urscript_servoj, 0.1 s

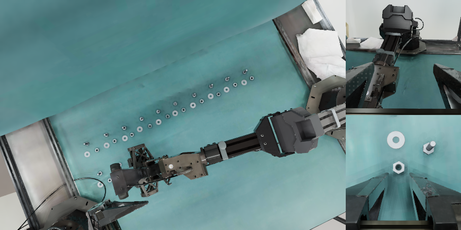R joints -8 64 -54 -1 45 1, 95 239 14, 9 57 -81, 99 -13 1, 21. L joints 1 -57 69 -2 -15 1, 8 183 307, 3 -100 3, -100 -3 0, 62. Camera 136 75 760, 10 -5 -99, -42 -91 0
servoj([-0.1400, 1.1200, -0.9455, -0.0168, 0.7782, 0.0089]) # right
rq_move(170) # right
servoj([0.0145, -0.9895, 1.2117, -0.0280, -0.2547, 0.0214]) # left
rq_move(0) # left

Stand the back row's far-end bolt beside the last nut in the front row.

servoj([-0.1498, 1.0136, -0.8406, -0.0076, 0.7473, -0.0061]) # right
rq_move(169) # right
